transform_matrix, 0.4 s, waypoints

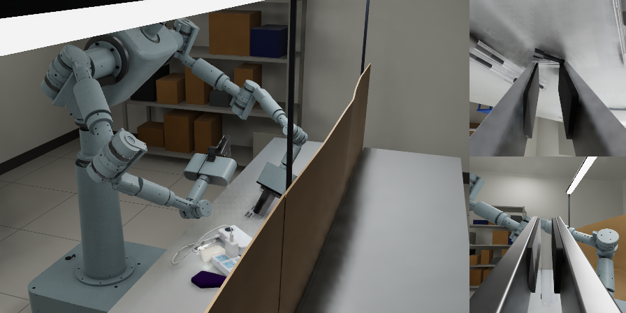R 389 -80 300, 8 88 47, 99 -10 1, 9. L 489 -6 20, -35 -48 -80, 82 -57 -1, 18. Camera 1001 -1676 867, -32 88 -34, 94 34 0
right matrix: -0.057 0.995 0.083 0.389 -0.463 -0.100 0.881 -0.080 0.885 0.011 0.466 0.300; gripper: 0.009
left matrix: 0.456 0.820 -0.347 0.489 0.662 -0.573 -0.483 -0.006 -0.595 -0.009 -0.804 0.020; gripper: 0.018

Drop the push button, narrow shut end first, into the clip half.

right matrix: -0.056 0.995 0.083 0.389 -0.463 -0.100 0.881 -0.080 0.885 0.011 0.466 0.300; gripper: 0.003
left matrix: 0.563 0.788 -0.249 0.490 0.725 -0.616 -0.308 -0.017 -0.396 -0.008 -0.918 0.023; gripper: 0.015
